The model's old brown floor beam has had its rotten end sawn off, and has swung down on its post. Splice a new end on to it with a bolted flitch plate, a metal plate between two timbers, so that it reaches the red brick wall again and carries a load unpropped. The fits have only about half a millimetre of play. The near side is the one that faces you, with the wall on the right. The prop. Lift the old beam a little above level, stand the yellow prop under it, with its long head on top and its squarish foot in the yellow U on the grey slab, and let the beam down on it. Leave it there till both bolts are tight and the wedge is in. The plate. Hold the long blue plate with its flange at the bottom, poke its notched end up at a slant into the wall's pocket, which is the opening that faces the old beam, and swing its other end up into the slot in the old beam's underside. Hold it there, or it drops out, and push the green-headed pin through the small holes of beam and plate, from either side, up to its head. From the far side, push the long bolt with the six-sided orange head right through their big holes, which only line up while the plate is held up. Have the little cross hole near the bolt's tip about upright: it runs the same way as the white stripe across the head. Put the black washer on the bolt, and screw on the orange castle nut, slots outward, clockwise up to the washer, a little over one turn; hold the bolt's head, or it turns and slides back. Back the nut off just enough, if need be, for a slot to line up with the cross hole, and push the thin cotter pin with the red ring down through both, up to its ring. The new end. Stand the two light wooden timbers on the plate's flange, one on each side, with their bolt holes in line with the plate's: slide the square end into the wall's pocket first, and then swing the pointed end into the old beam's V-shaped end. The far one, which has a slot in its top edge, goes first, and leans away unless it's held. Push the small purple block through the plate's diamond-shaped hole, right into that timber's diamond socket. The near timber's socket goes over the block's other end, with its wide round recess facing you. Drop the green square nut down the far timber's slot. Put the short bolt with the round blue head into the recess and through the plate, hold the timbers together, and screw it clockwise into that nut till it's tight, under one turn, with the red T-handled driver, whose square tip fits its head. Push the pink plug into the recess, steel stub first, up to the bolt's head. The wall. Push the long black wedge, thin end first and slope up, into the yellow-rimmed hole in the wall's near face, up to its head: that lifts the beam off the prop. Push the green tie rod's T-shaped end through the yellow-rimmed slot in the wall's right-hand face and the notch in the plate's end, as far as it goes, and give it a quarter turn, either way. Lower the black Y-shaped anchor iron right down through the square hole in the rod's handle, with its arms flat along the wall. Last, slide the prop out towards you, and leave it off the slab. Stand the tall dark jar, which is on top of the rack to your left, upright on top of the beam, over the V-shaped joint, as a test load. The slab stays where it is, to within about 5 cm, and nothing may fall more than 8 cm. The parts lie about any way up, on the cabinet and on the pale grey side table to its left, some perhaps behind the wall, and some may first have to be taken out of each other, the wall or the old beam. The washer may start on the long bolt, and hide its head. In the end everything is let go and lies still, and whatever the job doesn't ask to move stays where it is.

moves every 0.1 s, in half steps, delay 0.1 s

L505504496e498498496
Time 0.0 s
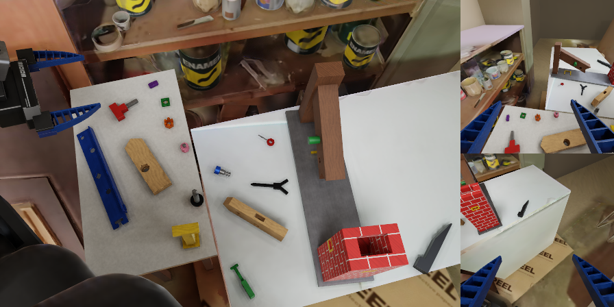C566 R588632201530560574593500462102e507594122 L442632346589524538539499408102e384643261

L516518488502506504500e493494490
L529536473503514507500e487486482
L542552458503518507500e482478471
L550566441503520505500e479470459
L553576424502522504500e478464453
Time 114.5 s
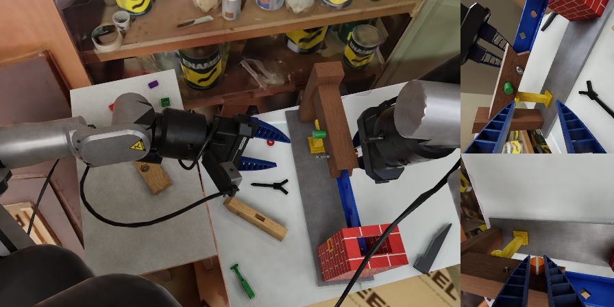C566 R560661324494596526509526404019e556583242 L525665327591540500464581453060e398635310

L466520527472466535484
L467520524474466534484
L471516523473468533491
L471516523473468533500
L473516522474468534500
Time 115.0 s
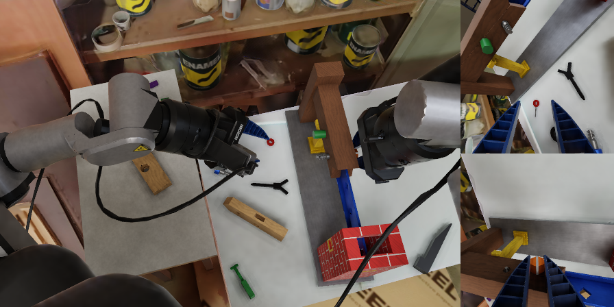C566 R560661324494596526509526404019e556583242 L515672333571570511462550422045e405638311

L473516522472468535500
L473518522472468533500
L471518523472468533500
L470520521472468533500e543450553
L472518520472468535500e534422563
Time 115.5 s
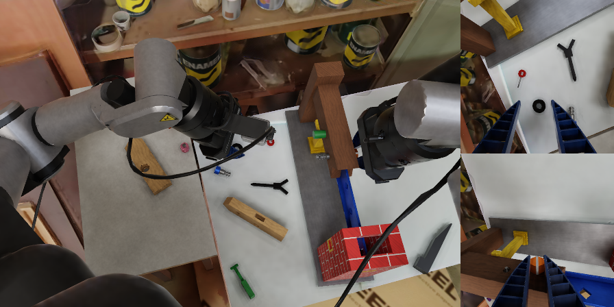C566 R560661324494596526509526404019e556583242 L508677337543590505479515403045e417633321

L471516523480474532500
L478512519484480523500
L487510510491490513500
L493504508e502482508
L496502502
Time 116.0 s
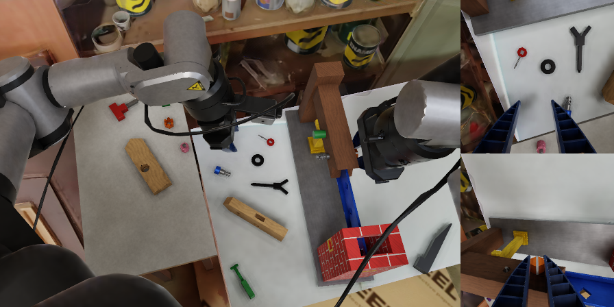C566 R560661324494596526509526404019e556583242 L503680340526597498492500400045e423622329

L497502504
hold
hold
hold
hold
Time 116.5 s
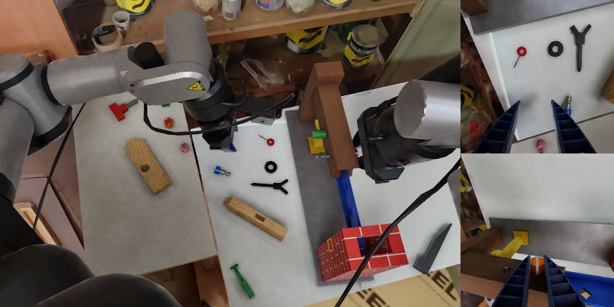C566 R560661324494596526509526404019e556583242 L503680341526597498492500400045e423620330

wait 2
L505492497503518501500
L513484494505538502500
L520476491506550504500
L523476487506558504500e532454520
L522480490508560503500e533456518
L523484492511558504500
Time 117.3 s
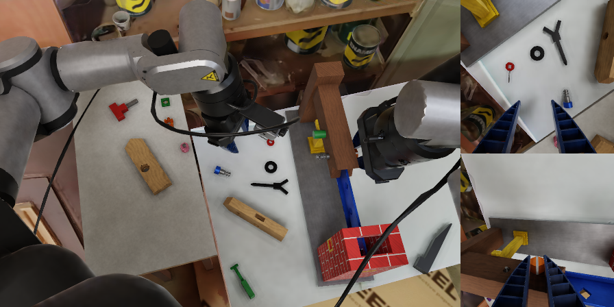C566 R560661324494596526509526404019e556583242 L507675338521598492447505415045e430614333

L524488489509558505500
L524492486506558504500
L523496487506558504500
L523496487507558506500e541468503
L523498487509560505500e543468502
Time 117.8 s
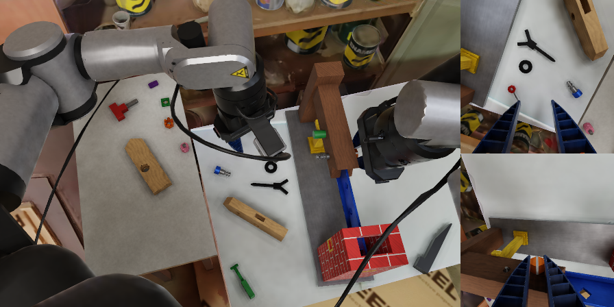C566 R560661324494596526509526404019e556583242 L513674335512599490410506456045e440609334

L524498489508560503500
L523502487506558504500
L523504487508558503500
L523508487509558505500e541474494
L523510487507558506500e543470493
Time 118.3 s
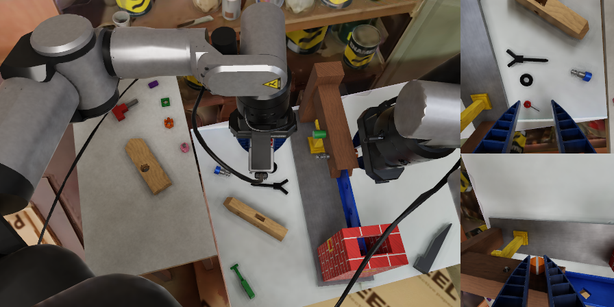C566 R560661324494596526509526404019e556583242 L518675332504600493401505511045e450605332

L524512491509560505500
L523520487508558503500
L519520489506548504500
L515516491505538502500e527482492
L508508494503520501500e514480498
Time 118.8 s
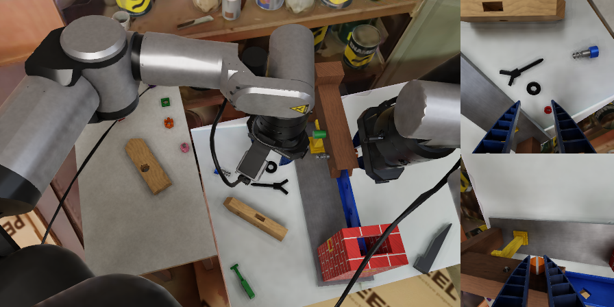C566 R560661324494596526509526404019e556583242 L524680329499600498417501556045e458602330

L501500502503506501500
hold
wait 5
L500522500500502500500
L500546500500504500500
L496552497
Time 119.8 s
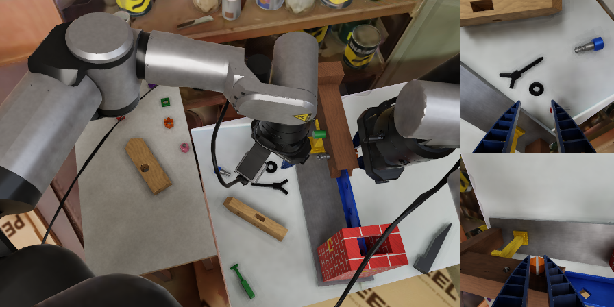C566 R560661324494596526509526404019e556583242 L524684330499600500420500560045e460601329

L496542497499502503500e509500496
L498530496e510492498
L498520501
L500512500
L499506498
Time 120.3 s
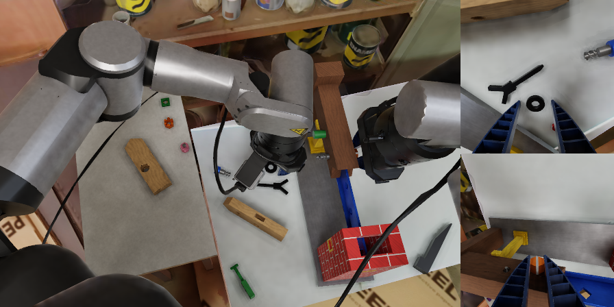C566 R560661324494596526509526404019e556583242 L524691330498600499420499560045e462602328

L499502498500500500460
L499502498500500500460
L499502498500500500470
L500502500500500500474
L500502500498500501474
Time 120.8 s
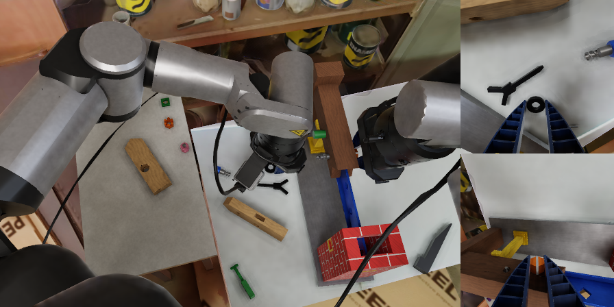C566 R560661324494596526509526404019e556583242 L524691330498600500421499561027e462603328

L500502500498498501474
hold
hold
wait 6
L498478496499498498490
L498454496496498497490
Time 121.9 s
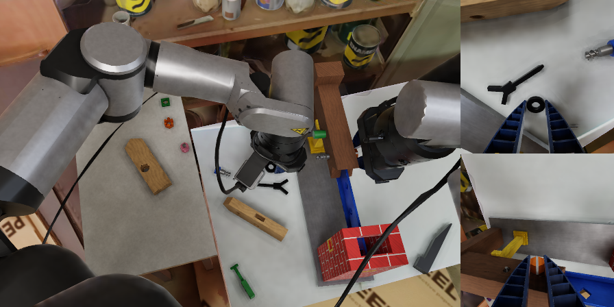C566 R560661324494596526509526404019e556583242 L523690329498600499420499560027e461602329

L506450484483482492490
L507462468469466486490
L503474465464462484490e454492520
L503480468462460485490e449496519
L503480474463460487490
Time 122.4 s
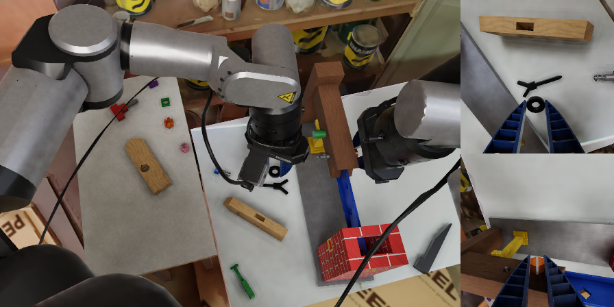C566 R560661324494596526509526404019e556583242 L525680322513596474408522533027e452600333

L504480476462460485490
L508478483462458485490
L506478490462458485490
L508478494462458485490
L508480494462460485490
